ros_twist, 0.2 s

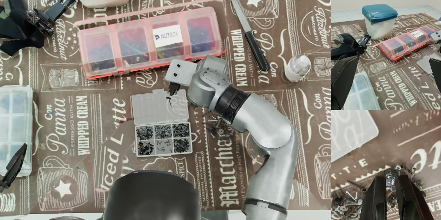R 306 -77 13, -2 -1 -100, 95 -31 -1, 8. L 153 282 228, 90 -36 -26, -36 -93 4, 82. Camera 112 -1 923, 16 1 -99, 8 -100 0

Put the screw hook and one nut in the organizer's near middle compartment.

right_twist: {linear: {x: 0.017, y: 0.005, z: 0.047}, angular: {x: 0.00, y: 0.01, z: 0.00}}
right_gripper: {position: 0.000}
left_twist: {linear: {x: 0.000, y: 0.000, z: 0.000}, angular: {x: 0.00, y: 0.00, z: 0.00}}
left_gripper: {position: 0.082}
